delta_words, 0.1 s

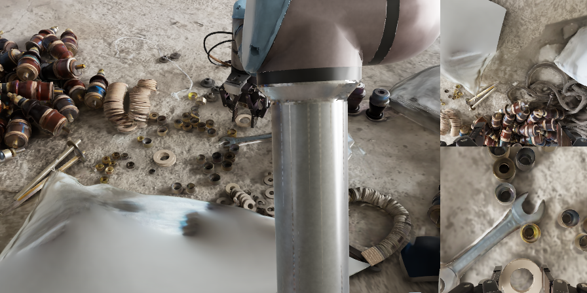R 66 692 856, 0 100 0, -89 0 46, 50. L -489 301 354, -13 88 46, -95 2 -31, 88. Camera 714, 0 68 74, 100 0 0

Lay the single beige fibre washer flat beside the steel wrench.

R right 1 down 11 tipaway 0 close 40
